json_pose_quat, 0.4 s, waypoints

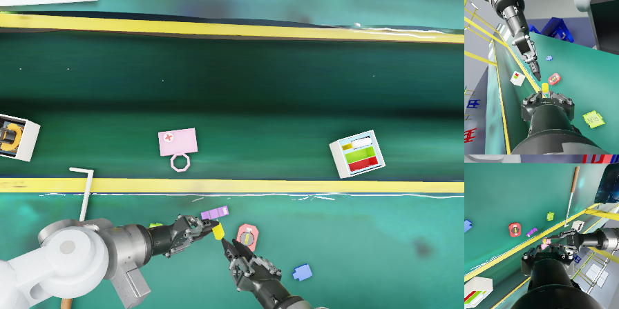R 346 -26 171, 52 46 -72, 11 80 59, 25. L 375 8 138, 10 -69 -71, -61 52 -59, 21. Camera 430 12 868, 13 -6 -99, 0 -100 6
{"right": {"position": [0.346, -0.026, 0.171], "rotation": [0.243, 0.134, 0.917, 0.288], "gripper": 0.025}, "left": {"position": [0.375, 0.008, 0.138], "rotation": [0.076, 0.320, -0.869, 0.370], "gripper": 0.021}}

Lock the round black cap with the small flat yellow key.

{"right": {"position": [0.346, -0.027, 0.172], "rotation": [0.244, 0.135, 0.916, 0.288], "gripper": 0.024}, "left": {"position": [0.373, 0.007, 0.140], "rotation": [0.080, 0.318, -0.870, 0.369], "gripper": 0.000}}
